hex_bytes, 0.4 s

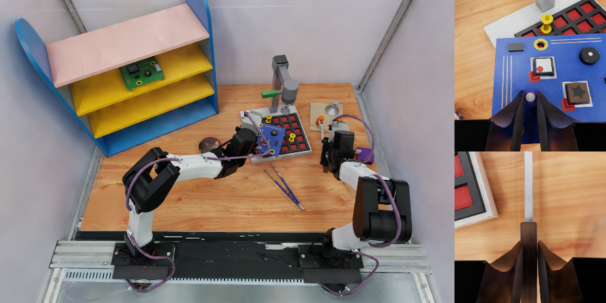R 338 911 528, 8 68 73, 99 0 -12, 16. L 55 840 578, 33 34 88, 93 3 -36, 14. Camera 966, -3 85 52, 100 4 0

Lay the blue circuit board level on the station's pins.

800800800800800800FFF8039449069D67F6778FFF
